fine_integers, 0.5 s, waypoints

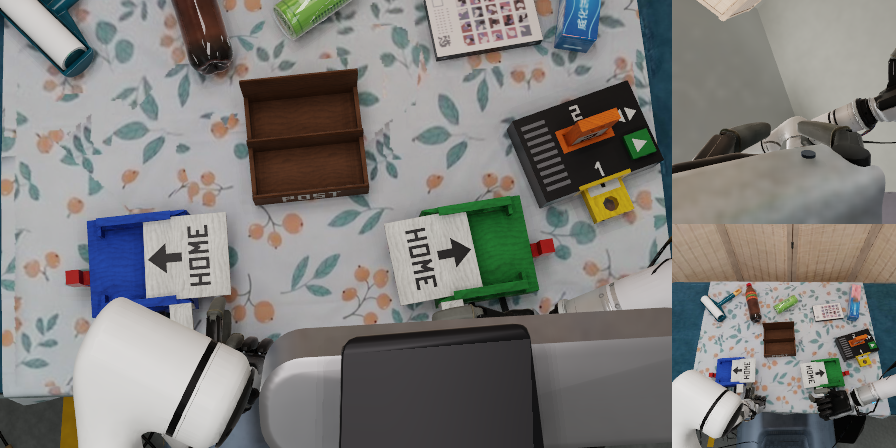R 257 -112 207, 40 84 37, -33 51 -80, 23, tips -9 79 127, -7 126 133, -14 92 79, -32 91 75, -51 96 71. L 307 128 58, 92 7 -38, -37 -5 -93, 24, tips -3 73 134, -2 121 141, 8 87 85, 26 89 81, 44 95 78. Camera 203 -7 1102, 19 -1 -98, -8 -100 0
25677,-11176,20708,-10522,5631,920,2318,-897,7903,12703,-749,12602,13344,-1438,9154,7944,-3222,9110,7458,-5130,9621,7138,30705,12828,5802,-15464,14108,-9702,2385,-346,7290,13433,-174,12137,14118,803,8693,8547,2562,8858,8078,4418,9495,7803

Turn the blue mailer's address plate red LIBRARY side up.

25512,-11181,20695,-10445,5739,934,2027,-898,7891,12707,-749,12616,13349,-1438,9154,7944,-3222,9110,7458,-5130,9621,7141,30750,12930,5862,-15301,14239,-9710,2070,-346,7277,13436,-174,12151,14124,803,8693,8547,2564,8857,8087,4418,9495,7803
